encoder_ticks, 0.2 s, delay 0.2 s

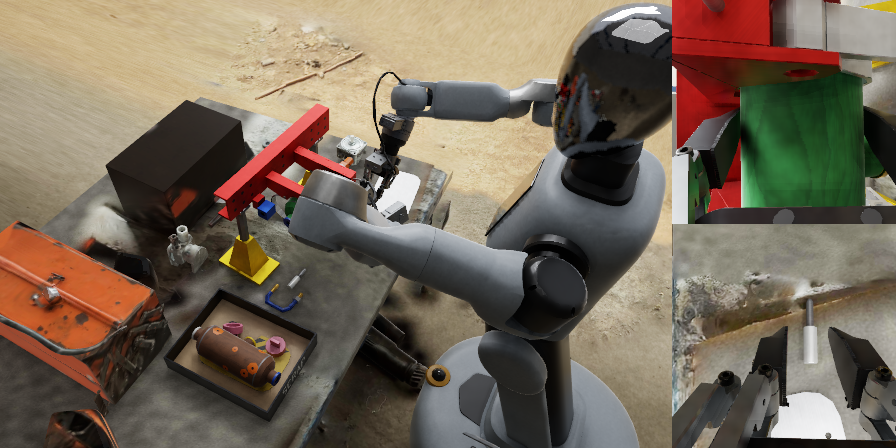R joints -22 36 -15 88 13 -19 -72, 473 -178 90, 5 60 -80, 100 -7 0, 29. L joints 137 78 -65 -114 -55 28 -59, 545 -63 207, 83 -49 -27, -30 2 -95, 76. Camera 40 778 1189, 32 -58 -75, -87 -49 1
1792,2455,1880,3044,2199,1833,1225,29,3604,2931,1307,754,1426,2364,1381,76

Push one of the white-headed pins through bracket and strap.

1817,2480,1830,3005,2181,1841,1242,30,3603,2931,1307,754,1429,2362,1379,35
